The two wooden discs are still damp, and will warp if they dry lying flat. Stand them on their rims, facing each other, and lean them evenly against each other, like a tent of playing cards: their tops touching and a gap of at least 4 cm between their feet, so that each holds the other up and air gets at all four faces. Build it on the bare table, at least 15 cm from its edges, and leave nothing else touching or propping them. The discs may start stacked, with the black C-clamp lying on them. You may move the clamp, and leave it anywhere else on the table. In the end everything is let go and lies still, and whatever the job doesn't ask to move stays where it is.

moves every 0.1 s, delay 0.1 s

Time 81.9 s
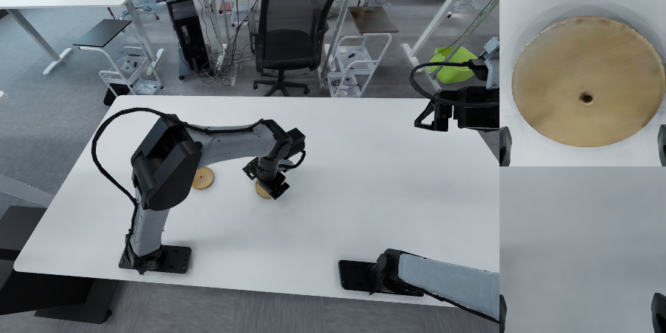C560 R596581319502588547600502493098 L506648316493600496569501427097

R468524497495488496500 L477467512505496495500
R468523495496488495500 L472480508503497497500
R480514495498493496500 L480487506502498498500
R480515495498493496500 L479486506502498498500
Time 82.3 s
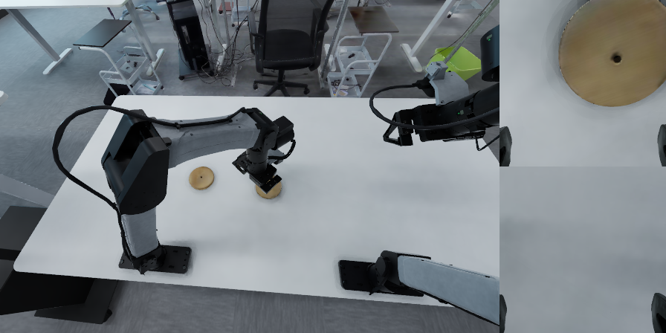C560 R585590319497592540600499509098 L499641317496600497571501430097

R476517497498492495500 L478484506503498497500
R469523496496489495500 L474483508504497497500
R480516496497494496500 L482483508504498496500
R481517497497494496500 L482485508504498497500
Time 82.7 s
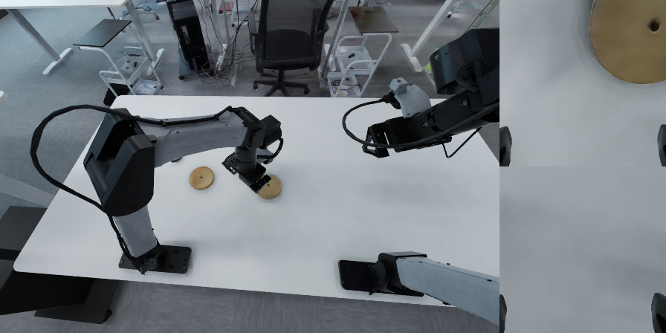C560 R575597318496594534597496523098 L490640318495600495573501431097

R477520498496492496500 L479486508504498497500
R470527497494489495500 L474486509504497497500
R480521499495493496500 L482486509505498497500
R480522499495493496500 L482486508505498497500
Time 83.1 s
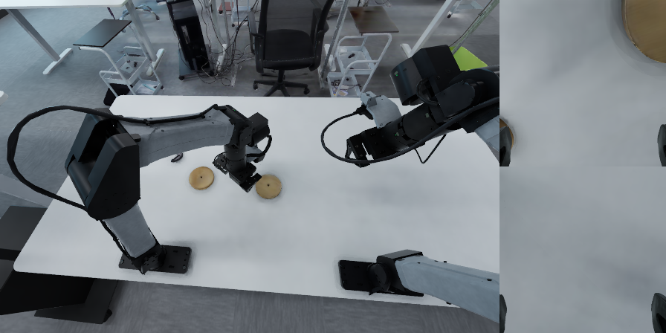C560 R566604317495596529594494534098 L483640318494600495574500433097

R476524500496492496500 L479487508505498498500
R469529498494489495500 L472487509505497498500
R479523498495493496500 L480487509505498498500
R480522498495493496500 L480487508505499498500
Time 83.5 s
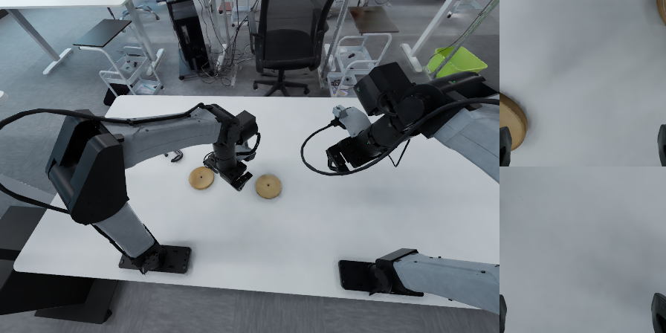C560 R558610317496597524590493544098 L477639319495600494575500434097

R476523499496491496500 L477489508505499498500
R469529498494488495500 L472488508505498499500
R479523497495492495500 L480488509505498499500
R479523497495492495500 L480489508505499499500
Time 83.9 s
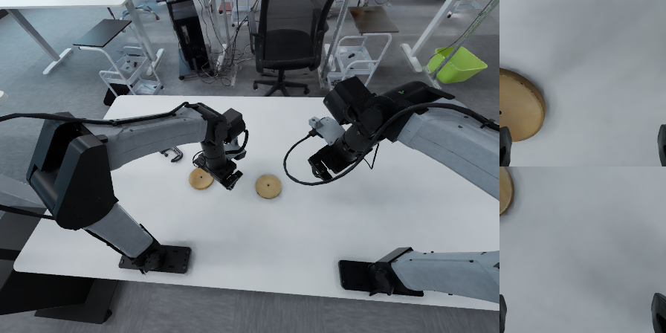C560 R548619317497598517583493556098 L470638320495600495577501436097

R476524498496490496500 L476491506504498499500
R469529498494488495500 L470491507504498499500
R479522498495491496500 L479490508505499499500
R478520499496490496500 L480493507505499499500
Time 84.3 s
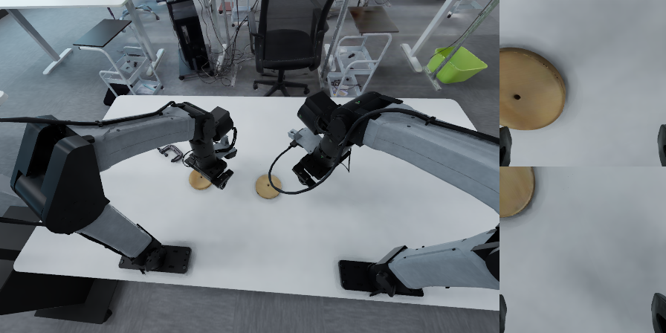C560 R541626316499599512577493563098 L463639320494600494578500438097

R473519501497488497500 L478496507505499500500
R465524501496486497500 L472498507505497500500
R473516504498489499500 L479496507505498500500
R474514504498489499500 L481498506505499500500
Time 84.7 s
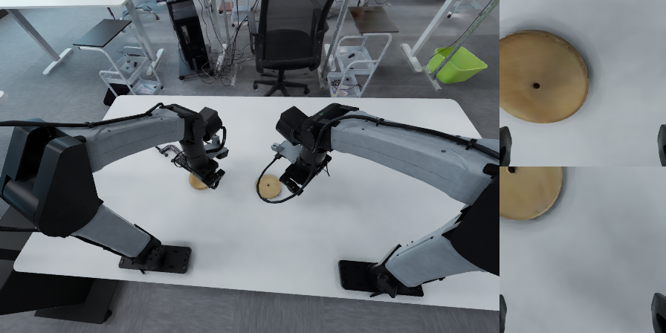C560 R533635314504600505570494572098 L456640320494600493579501439097

R474513505498489500500 L483501507505499500500
R472517504498488499500 L481502506505498500500
R476516502498489499500 L483501506505498500500
R478511503498491500500 L486499506505499500500
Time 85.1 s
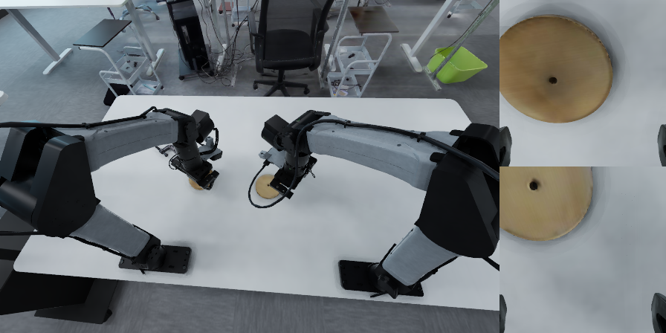C560 R527642314507600501561495579098 L451644321494600493580501440097

R483504504500493502500 L490495506505499500500
R485504504500494502500 L492495506505499500500
R486504503499494502500 L493496506505499500500
R485506502499494501500 L492496506505499500500
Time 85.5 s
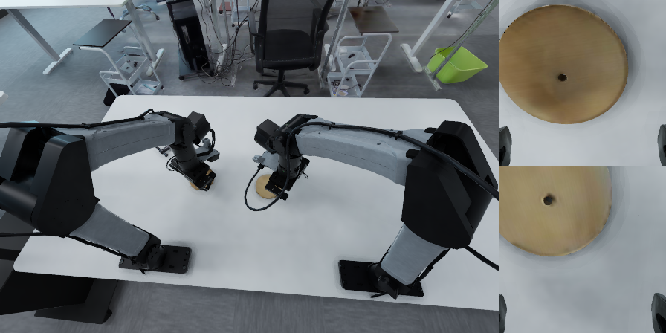C560 R524644315508600500557496582098 L449645321494600494580501440097

R485506502499494501500 L492496506504499500500
R485505502499494501500 L492496506504498500500
R485505503499495502500 L492497506505498500500
R486505502499495502500 L493498505504498500500
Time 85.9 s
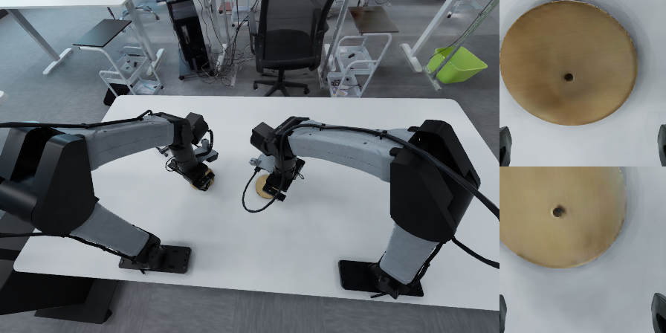C560 R522647315509600498554497584098 L448646321494600494581501441097

R488502502500496502500 L494496505504499500500
R489500502500496502500 L495495506504499500500
R490499503501497502500 L496494505504499500500
R491499503501497502500 L496494505504499500500
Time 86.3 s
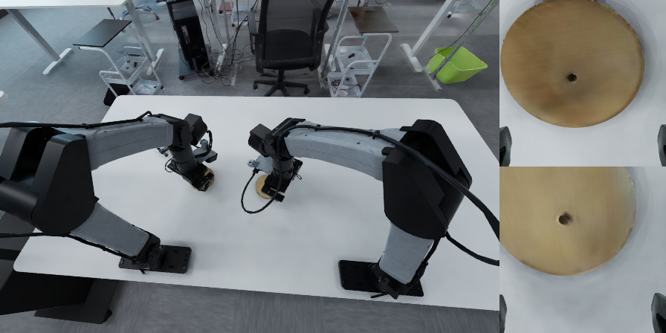C560 R521648314509600497553497585098 L447647321494600494581501441097

R491499502501498502500 L496494505504499500500
R491499502501498502500 L496494505504498500500
R493499502 L497494504504499500500
R496500501 L498495504503499500500
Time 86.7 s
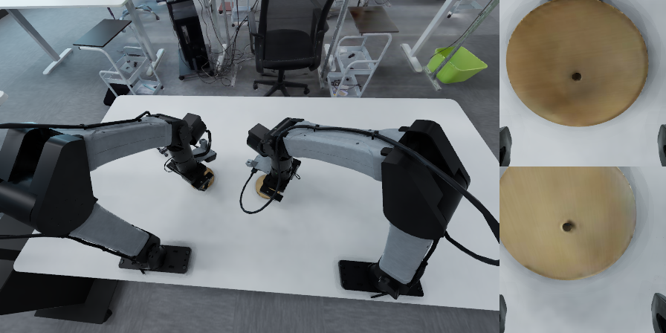C560 R520648315508600498552497585098 L447646322494600495581502441097

R498500501 L499498502
hold
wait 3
R498503500 L500502500
R497505500499500501500 L500505501499500500500
